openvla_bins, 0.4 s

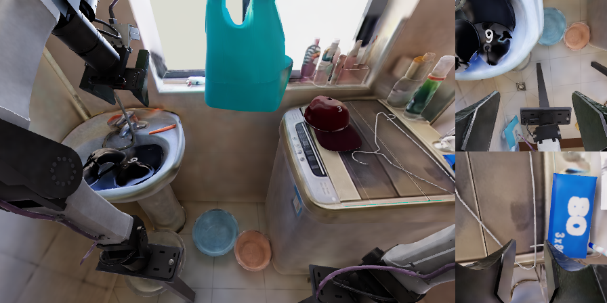R 593 33 472, 20 4 98, 98 -2 -20, 34. L -245 -130 472, 10 24 96, 99 9 -13, 87. Camera 1034, -3 -69 -73

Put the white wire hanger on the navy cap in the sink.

133 132 130 130 128 127 99 128 128 128 128 128 128 255
